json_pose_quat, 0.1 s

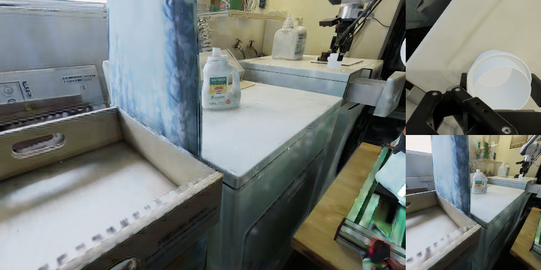R 389 -530 125, 2 1 -100, 66 -75 1, 73. Camera 60 645 258, 67 -59 -46, -67 -74 -2
{"arm": {"position": [0.389, -0.530, 0.125], "rotation": [0.001, -0.937, -0.350, -0.013], "gripper": 0.073}}

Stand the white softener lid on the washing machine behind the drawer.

{"arm": {"position": [0.387, -0.539, 0.116], "rotation": [0.001, -0.940, -0.342, -0.003], "gripper": 0.033}}
